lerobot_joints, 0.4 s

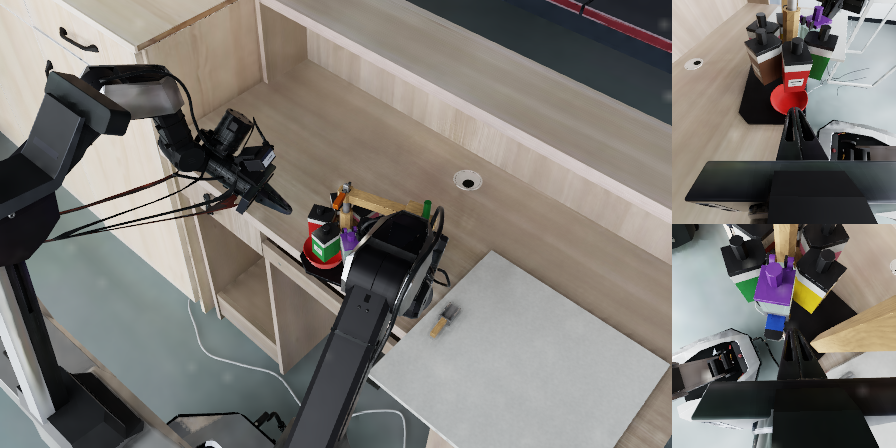R joints 14 136 -63 -31 34 -38, 445 -121 121, 37 70 -61, 89 -45 3, 0. L joints -14 145 -70 -38 -52 38, 448 88 123, 24 -88 -40, -97 -26 1, 0. Camera -151 -547 1073, 50 43 -75, 65 -76 0
{"right_j1.pos": 14.4, "right_j2.pos": 136.2, "right_j3.pos": -62.9, "right_j4.pos": -30.8, "right_j5.pos": 33.9, "right_j6.pos": -38.2, "right_grip.pos": 0, "left_j1.pos": -13.9, "left_j2.pos": 144.9, "left_j3.pos": -69.9, "left_j4.pos": -38.2, "left_j5.pos": -52.1, "left_j6.pos": 37.9, "left_grip.pos": 0}

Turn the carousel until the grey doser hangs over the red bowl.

{"right_j1.pos": 14.2, "right_j2.pos": 137.9, "right_j3.pos": -63.5, "right_j4.pos": -32.3, "right_j5.pos": 33.9, "right_j6.pos": -38.6, "right_grip.pos": 0, "left_j1.pos": -12.0, "left_j2.pos": 147.3, "left_j3.pos": -70.3, "left_j4.pos": -40.4, "left_j5.pos": -55.5, "left_j6.pos": 39.5, "left_grip.pos": 0}
